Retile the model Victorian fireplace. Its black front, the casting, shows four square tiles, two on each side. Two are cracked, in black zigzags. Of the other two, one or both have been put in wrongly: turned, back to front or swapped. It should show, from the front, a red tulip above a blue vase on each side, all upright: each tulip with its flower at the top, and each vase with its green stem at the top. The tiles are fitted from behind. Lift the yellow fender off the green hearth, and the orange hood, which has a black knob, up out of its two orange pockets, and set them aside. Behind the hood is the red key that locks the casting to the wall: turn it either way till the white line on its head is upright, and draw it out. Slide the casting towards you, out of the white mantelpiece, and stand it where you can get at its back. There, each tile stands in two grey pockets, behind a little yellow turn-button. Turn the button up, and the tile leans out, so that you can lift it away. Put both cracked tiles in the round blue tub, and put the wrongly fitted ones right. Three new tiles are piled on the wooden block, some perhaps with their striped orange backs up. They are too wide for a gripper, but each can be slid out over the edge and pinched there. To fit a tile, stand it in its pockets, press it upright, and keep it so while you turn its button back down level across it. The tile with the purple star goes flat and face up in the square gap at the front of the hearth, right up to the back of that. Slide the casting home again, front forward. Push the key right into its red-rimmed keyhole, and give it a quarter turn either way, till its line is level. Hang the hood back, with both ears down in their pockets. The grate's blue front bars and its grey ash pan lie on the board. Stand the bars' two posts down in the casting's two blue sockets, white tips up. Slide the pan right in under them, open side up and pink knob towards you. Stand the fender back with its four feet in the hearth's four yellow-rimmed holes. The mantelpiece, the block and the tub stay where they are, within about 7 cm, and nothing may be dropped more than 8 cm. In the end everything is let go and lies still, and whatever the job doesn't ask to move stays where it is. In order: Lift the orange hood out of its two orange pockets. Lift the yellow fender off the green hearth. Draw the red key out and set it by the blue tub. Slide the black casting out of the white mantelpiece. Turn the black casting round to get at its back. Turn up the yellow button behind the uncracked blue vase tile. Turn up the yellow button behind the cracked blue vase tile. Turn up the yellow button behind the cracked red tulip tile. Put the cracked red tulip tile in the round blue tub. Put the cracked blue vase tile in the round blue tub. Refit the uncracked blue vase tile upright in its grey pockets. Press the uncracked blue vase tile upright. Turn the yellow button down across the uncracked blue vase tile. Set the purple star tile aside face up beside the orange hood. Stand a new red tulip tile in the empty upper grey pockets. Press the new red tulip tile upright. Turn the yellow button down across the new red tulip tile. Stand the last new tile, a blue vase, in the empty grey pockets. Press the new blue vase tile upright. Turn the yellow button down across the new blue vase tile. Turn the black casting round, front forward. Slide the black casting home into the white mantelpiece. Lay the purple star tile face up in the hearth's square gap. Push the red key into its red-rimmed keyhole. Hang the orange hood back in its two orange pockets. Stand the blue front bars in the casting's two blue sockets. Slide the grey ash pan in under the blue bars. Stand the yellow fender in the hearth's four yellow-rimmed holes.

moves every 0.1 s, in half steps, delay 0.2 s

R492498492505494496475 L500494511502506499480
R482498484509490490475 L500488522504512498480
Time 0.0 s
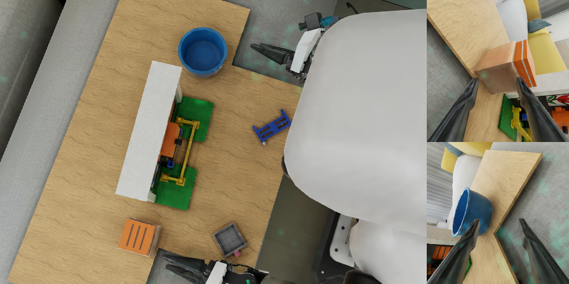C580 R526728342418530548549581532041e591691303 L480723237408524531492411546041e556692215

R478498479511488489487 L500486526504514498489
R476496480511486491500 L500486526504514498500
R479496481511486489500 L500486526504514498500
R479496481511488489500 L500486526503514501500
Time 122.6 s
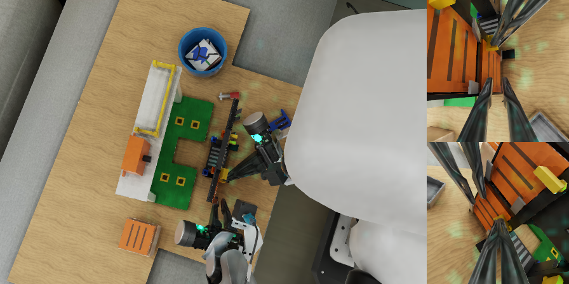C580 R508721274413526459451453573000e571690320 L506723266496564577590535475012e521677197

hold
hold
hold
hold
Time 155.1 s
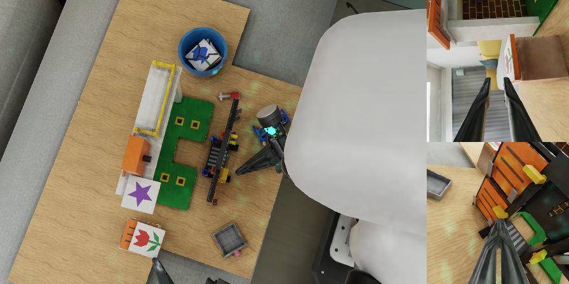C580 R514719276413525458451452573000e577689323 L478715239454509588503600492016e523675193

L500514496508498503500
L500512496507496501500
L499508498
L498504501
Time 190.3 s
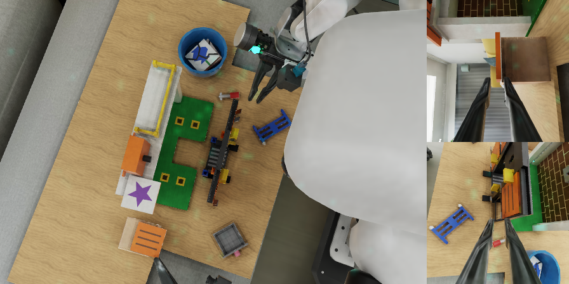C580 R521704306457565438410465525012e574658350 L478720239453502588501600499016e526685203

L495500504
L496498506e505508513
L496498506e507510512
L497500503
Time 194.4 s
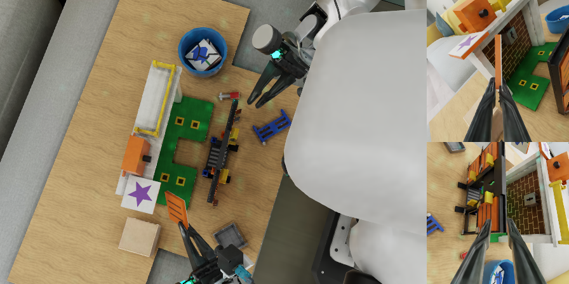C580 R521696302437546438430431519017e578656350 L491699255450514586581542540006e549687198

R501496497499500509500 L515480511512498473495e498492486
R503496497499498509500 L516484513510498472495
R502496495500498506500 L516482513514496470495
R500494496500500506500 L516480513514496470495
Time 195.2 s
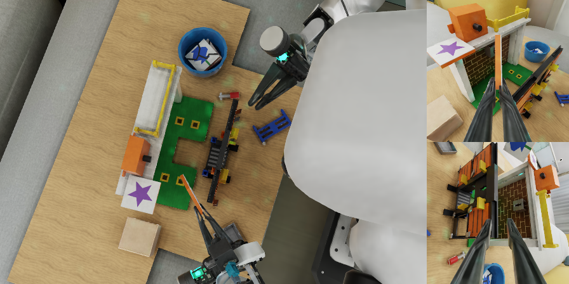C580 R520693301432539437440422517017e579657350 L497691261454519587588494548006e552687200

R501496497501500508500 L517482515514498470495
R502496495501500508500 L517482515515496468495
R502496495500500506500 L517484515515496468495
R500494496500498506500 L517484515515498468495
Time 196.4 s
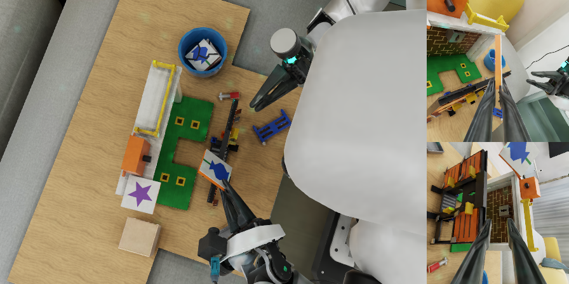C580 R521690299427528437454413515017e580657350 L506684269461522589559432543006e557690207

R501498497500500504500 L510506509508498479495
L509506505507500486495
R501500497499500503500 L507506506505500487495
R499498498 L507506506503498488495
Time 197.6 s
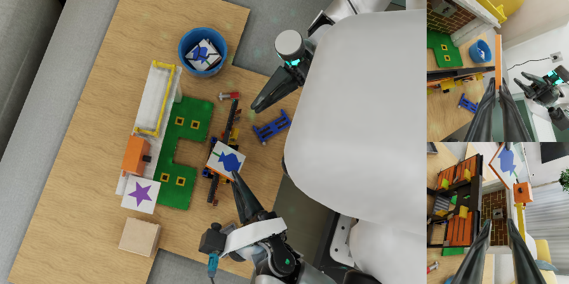C580 R521689298426523436460409513017e580657350 L510686272465521591537414534006e561690212

L505504502503500492495e496498491
R499500498 L505504502501500493495
L503502503504500494495
R502500499501500502500 L503504503503500492495
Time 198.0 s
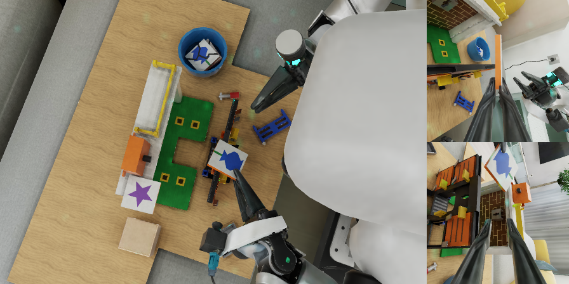C580 R521688298426522436461409514017e580658350 L510687273465521591532411533006e561690211

R500500500 L503504503501498493495
R500500500 L505504502503498492495
R500500500499500503500 L505504502504500494495
Le494500492
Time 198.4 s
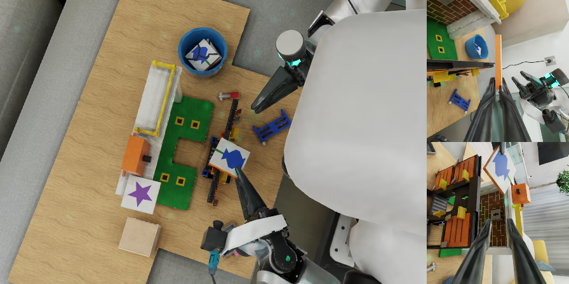C580 R521688298426521436462408513017e580658350 L511688274466521592527409531006e562690212

Le493500490
hold
hold
hold
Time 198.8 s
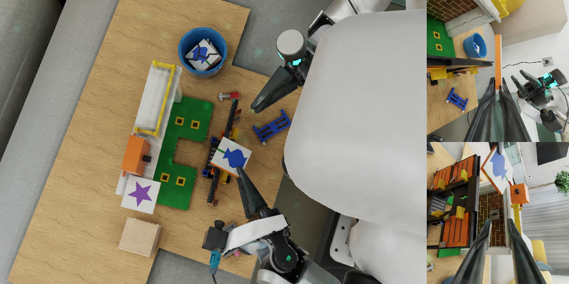C580 R521688298426520436463408513017e580658350 L512688274466520592526408529006e561690211

R497498497508492509500 L499498503491512510495
R496496495519484520500 L496496506484524520495
R492492497524482525500 L496494506483526522495
R492492497522482526500 L496496506483526522495
R493494499522482526500 L496496506484526524495
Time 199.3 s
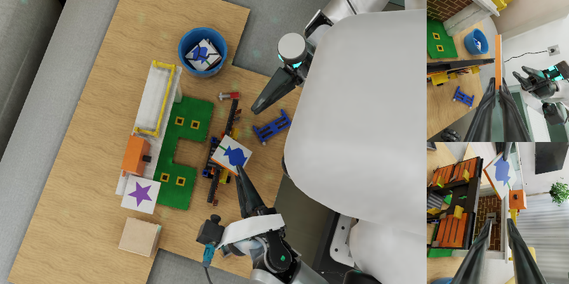C580 R520688297429520432471404502017e579658350 L511688275475524594537413532006e556691209

R491494499522482527500 L496494506484528524495
R490492498522482527500 L496494506484528524495
R492492497522482526500 L496494506484528524495
R492492497522482526500 L496496506484526524495
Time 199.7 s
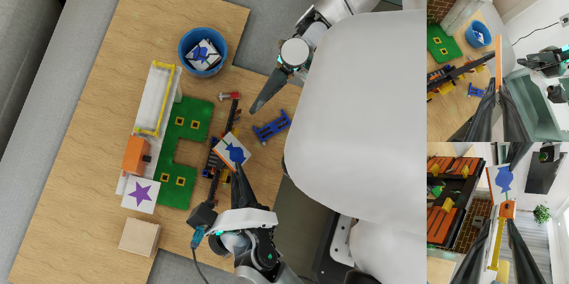C580 R519687297436519426491402483017e577658350 L511687276489533594557425533006e545691208

R490492498522482526500 L496494506484526524495
R490492498522482526500 L495494504484528524495
R490492498522482527500 L495494504484528524495
R492492497521482528500 L496496506483526522495
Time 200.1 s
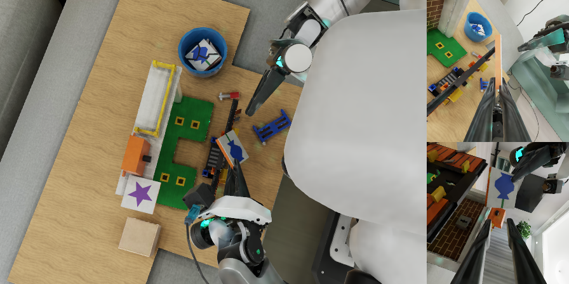C580 R518686296443520420512406467017e575658350 L510686277502543590575440527006e534690208

R492492497520482526500 L496496506484528524495
R493492499522484526500 L495494504484528524495
R491492499522482526500 L495494504483528522495
R490492498522482526500 L496494506486526523495e447464503
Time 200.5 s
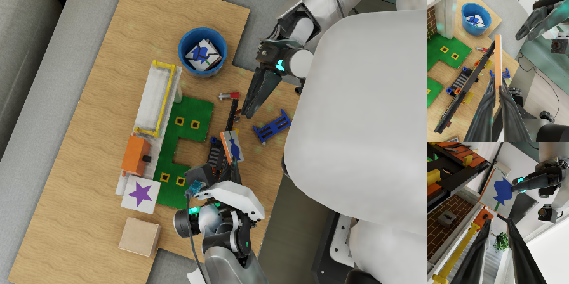C580 R517685295450523416535417456017e572658350 L510685279511555583588456517006e524686210

R490492498522482527500 L496494506484526524495e445458499
R492492497522482526500 L493496503482528525495
R492492497522482526500 L493494505484528524495
R492492497522482526500 L496494506486526523495
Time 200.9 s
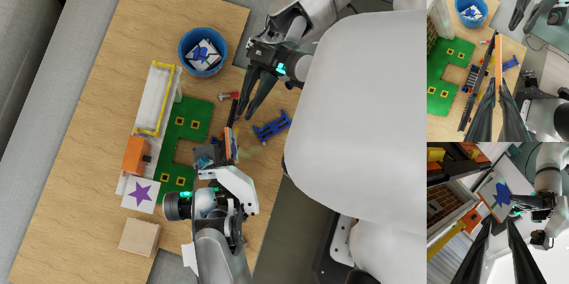C580 R515684295457529414556434450017e570658350 L509684280517567573596473502006e514680211

R490494498522482526500e492508497 L496494506486528523495e460456513
R490494498522482527500e491508495 L495494504483528522495e459450511
R495494498520482526500 L491494504482526525495
R495492498520482526500 L494494507484528524495
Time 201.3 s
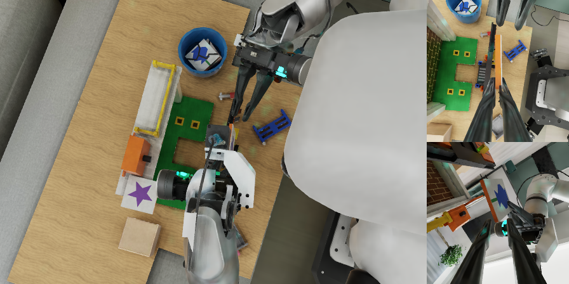C580 R514684294463536414574455450017e567658349 L509683281519577561598489484006e507673215

R490492498522482526500 L496494506486528523495
R490494498522482526500 L499496503492516512495e481462506
R490492498522482526500 Le484464494
R492492497522482526500 L495500498
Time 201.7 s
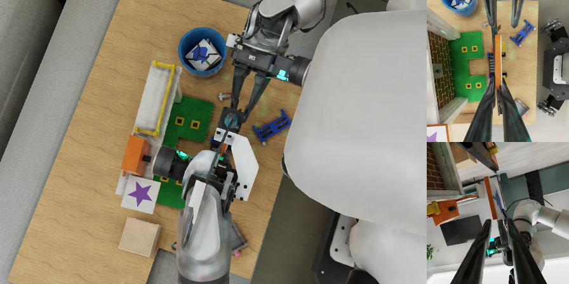C580 R513683294468542415585475455017e565658349 L507683281516586549595501467006e503668219

R492492497522482527500
R493496494511490515500
R497498493502496504500 Le491474493
R497502493 Le490468491
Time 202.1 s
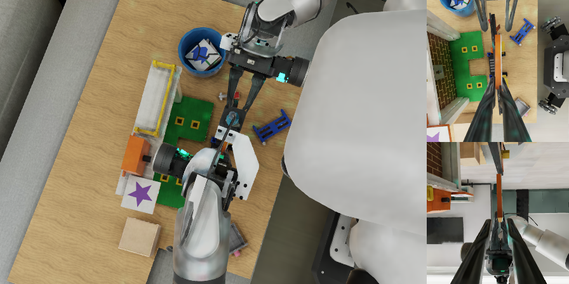C580 R511682293470550419594499465017e562658348 L507682282516587548594502465006e501663218

R497502493 L497498499
R498502494
R496502495
R496502495
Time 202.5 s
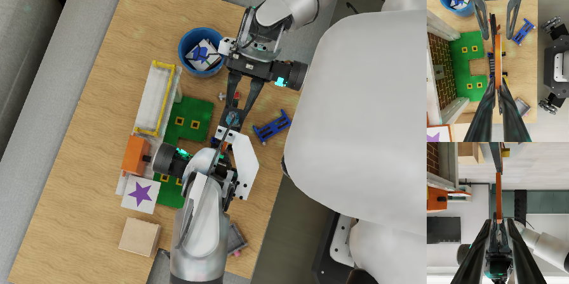C580 R511683292471550419594500466017e561658347 L507682282516587548594502465006e500659217

R498502496 Le494480496
R498502496 Le494478496
R498502494e494492500
R498502494e494490500
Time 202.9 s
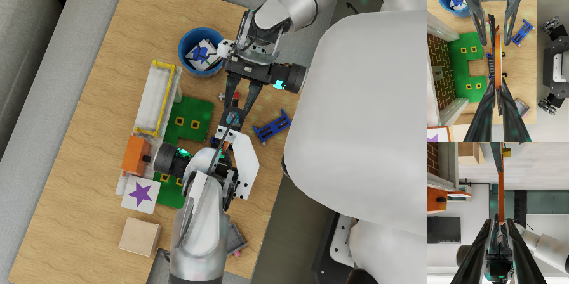C580 R510683291471550419594501466017e560659347 L508682282516586548594501465006e499658217

R497500497
R497502497
R496500495
R498500494
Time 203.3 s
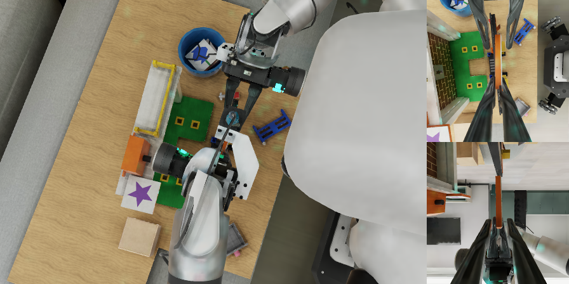C580 R510684290471551419594500466017e559658347 L507682282516587547594502465006e499657217

R498500496
Le497488499
Le497488499
hold
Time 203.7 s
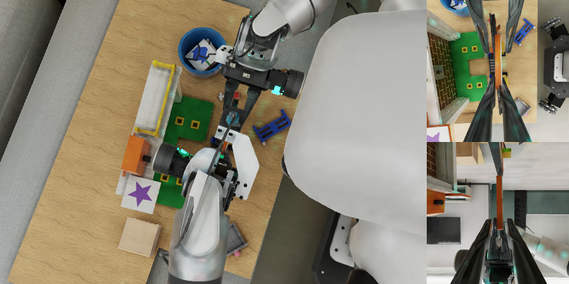C580 R510684289471550419594500466017e559658347 L507682282516586548594502465006e499656217

hold
hold
R500500500501502502482
R500502500501502502482
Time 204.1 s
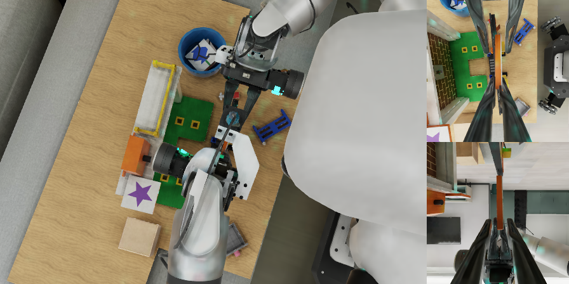C580 R510684289471550419594500466017e559658347 L507682282516587547594502465006e499655217

R502500499500500500494
R501500502500500500495
R501500502500500500495
R500500500500500500495
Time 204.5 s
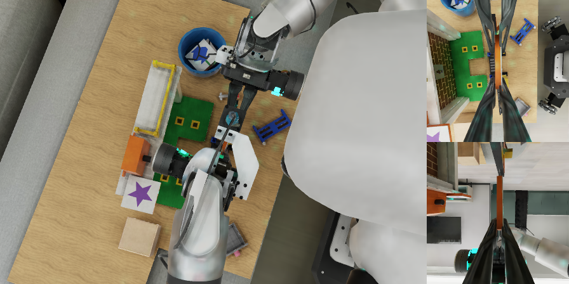C580 R510684289470551419594501466006e559659347 L507682282516587547594502466006e499655217

L500500500500500500514
L500500500500500500508
hold
hold
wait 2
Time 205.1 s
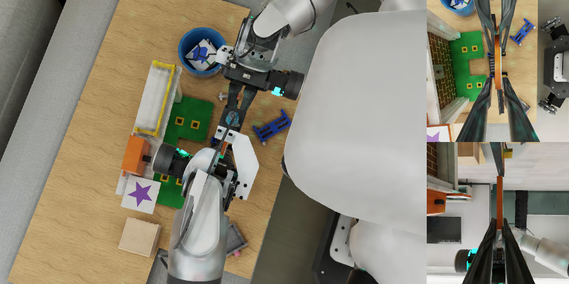C580 R510684289470551419594501466006e559659347 L507682282516587547594502466013e499655216

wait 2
L498492496
L496486491
R509506505493510488495 L495482489
R515512509488520477495 L496482491
R517516510486522473495 L500494494507492501500
R517516510485522474495 L503508497513486501500
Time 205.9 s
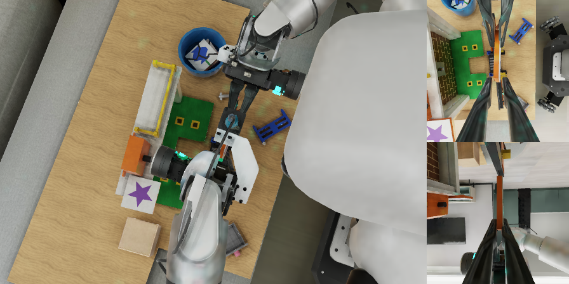C580 R511685290468550419592495461006e560659347 L507680280516587547594501465013e499654215

R515514511485524474495 L504516498513484499500
R515514511485522474495 L504518500512486497500
R517514510485522474495 L505520502512486497500
R517514510486522473495 L504520500513486499500
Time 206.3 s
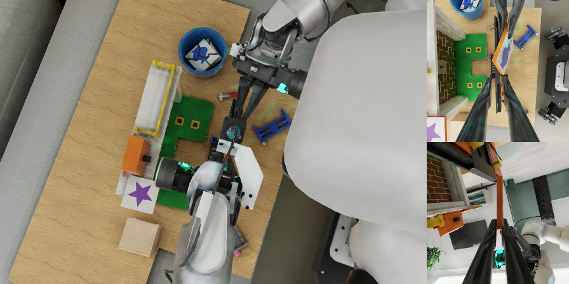C580 R514688292464547420581473447006e565659348 L508681280511582556597505474013e500656211

R517514510486522473495 L506520500513486499500
R517514508485524474495 L506522500510486498500
R517516508485522474495 L505522502510488498500
R517516510485522474495 L505520502512486497500
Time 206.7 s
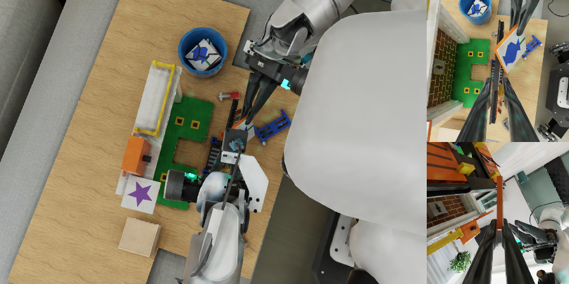C580 R517691294460547421566455440006e569659349 L508684280506577564598506483013e502659209

R515514511485524474495 L506520500512486497500
R515514511485522474495 L506522500510486498500
R517514510485522474495 L506522500511486500500
R517516510486522473495 L507520501513488499500
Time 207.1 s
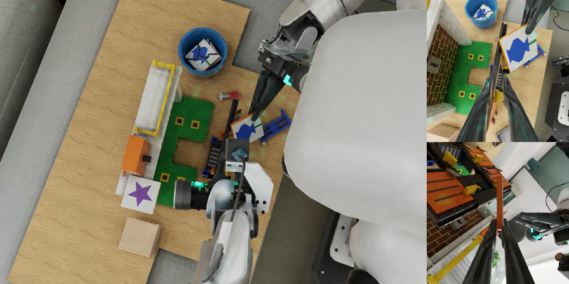C580 R520694297455546423541435437006e573658350 L510689281499570572600506495013e505664206

R517516510486522471495 L507520501512486497500
R515514511484524472495 L506522500512486497500
R515514511485524474495 L506522500512488497500
R517516510485522474495 L504522500510486498500
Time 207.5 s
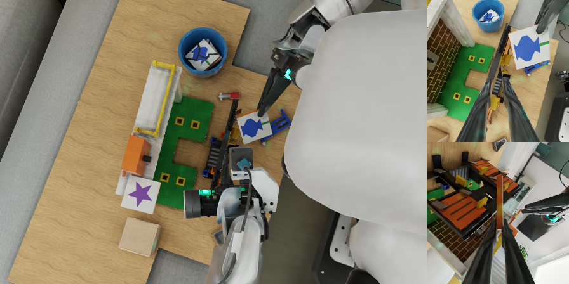C580 R524697299451547426516422440006e577657350 L511692281492562578600505506013e507668205

R517516510485522474495 L504522500510486498500
R515514511486522473495 L507522501512486497500
R515514509486522473495 L505522502512486497500
R515516509485524474495 L505522502511486500500
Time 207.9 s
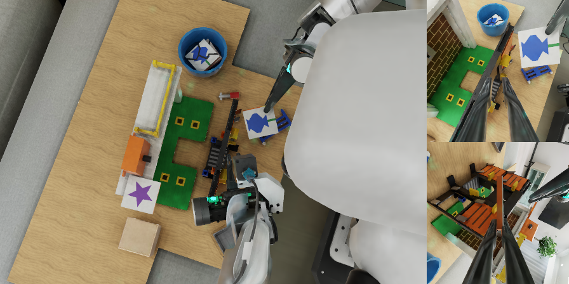C580 R527700301449548429494415447006e579657350 L512696282486556582599504514013e510671203

R515516509485524474495 L504522500511486500500
R513516510486522473495 L506522500512488497500
R510516509486522473495 L506522500510488498500
R510516509486522473495 L507522501511486500500
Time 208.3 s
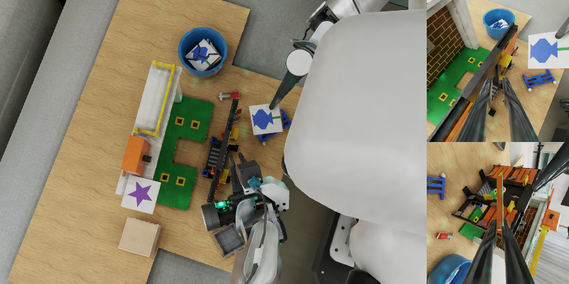C580 R530703303446551433466414462006e581656350 L513700282477547585597501525013e515676203

R508516509486524473495 L505522502511486500500e537530500
R506516508485524474495 L505522502510488498500e540530498
R505516507485522474495 L504522500513486499500
R504516505486522473495 L504522500512486502500
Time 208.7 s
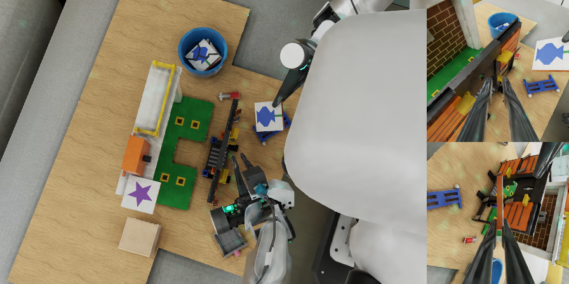C580 R532706305445554436444420479006e582656350 L514704282469540586594498534013e520681203

R498516501486524473495 L503522501511488500500
R493516499485524474495 L503520503511488500500
R486514497485522476495 L503522503510488502500e540522507
R481514495488520477495 L503522501510488502500e543520508
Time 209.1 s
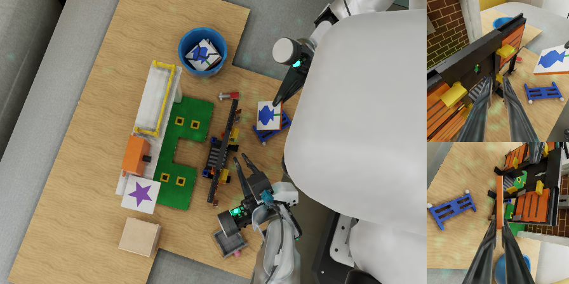C580 R532709305446558439429430496006e582657350 L514708283462532587591496541013e526685204

R488506497493510488495e500518494 L502514499506492500500
R488502497495506493495e500516494 L501510502505494502500
R487508495493510488495 L499512503506494504500
R482506494493510490495 L501514502505494502500
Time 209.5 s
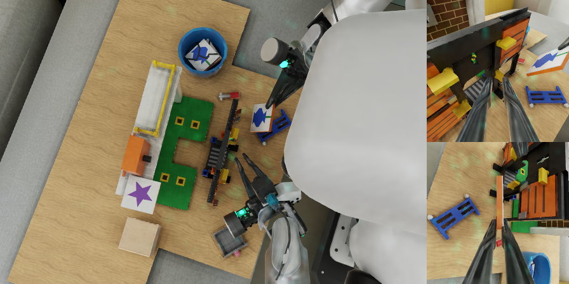C580 R529712304447561441419442513006e580661349 L515711283455525586587494548013e533688205

R482504494496508491495 L498514501503494503500e525510509
R483504496496508491495 L496512502504494505500e528510510
R485502495495508493495 L498512501504494505500
R488502497496508495495 L499510503
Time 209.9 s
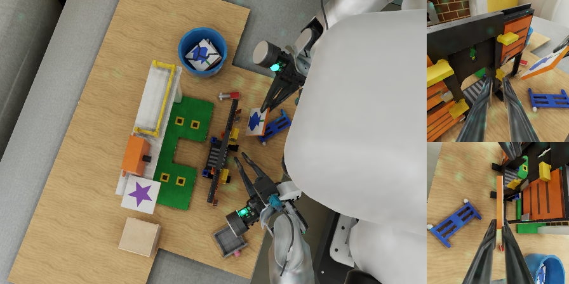C580 R526713303449563442416450520006e579664348 L515714284451520585586494551013e536690207

R488502497496506495495 L499510503502498504500
R488504497497506493495 L496508502502498506500
R488502498498506494495 L498508501502498504500
R488500498497504497495 L499506503502498504500
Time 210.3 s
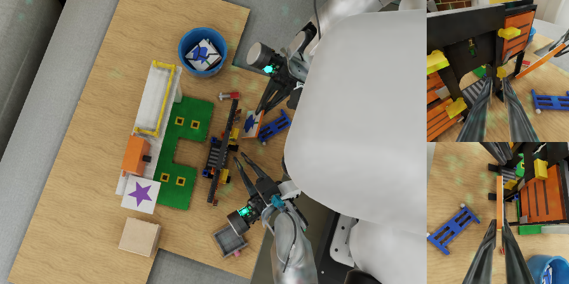C580 R524714302449564442414455526006e577666347 L515715284448516584585496553013e538691209

R490502498497504497495 L499506503
R491502499498504496495 L498506501501498502500e516504506
R493500499498504496495 L498504501502496504500e518504506
R493500499 L500506500
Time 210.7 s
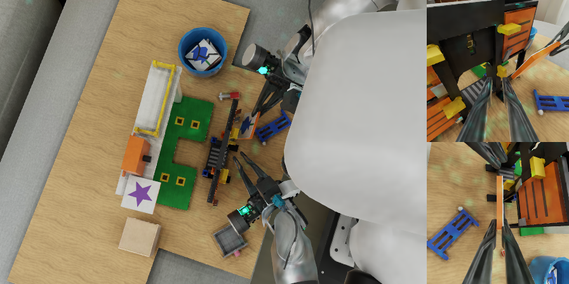C580 R522715302449564443414459530006e576667346 L514716285447514584584497554013e539692210

R494502500 L497506499
R494504500499502498495 L497506499501498502500
R494502500 L498506501502498504500
R494502500 L498506501
